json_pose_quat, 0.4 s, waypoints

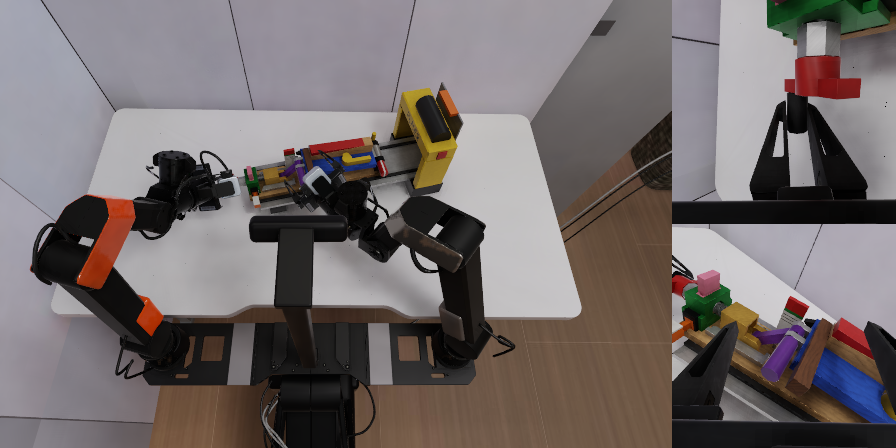R 344 14 151, 80 59 -8, 58 -75 32, 97. L 363 213 76, 71 -33 -63, -70 -18 -69, 14. Camera -178 -37 896, 46 -2 -89, -1 -100 2
{"right": {"position": [0.344, 0.014, 0.151], "rotation": [0.105, -0.653, -0.338, -0.670], "gripper": 0.097}, "left": {"position": [0.363, 0.213, 0.076], "rotation": [0.138, -0.649, 0.626, -0.410], "gripper": 0.014}}

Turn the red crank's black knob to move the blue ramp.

{"right": {"rotation": [0.105, -0.652, -0.339, -0.670]}, "left": {"position": [0.358, 0.213, 0.069], "rotation": [0.130, -0.653, 0.625, -0.407], "gripper": 0.010}}
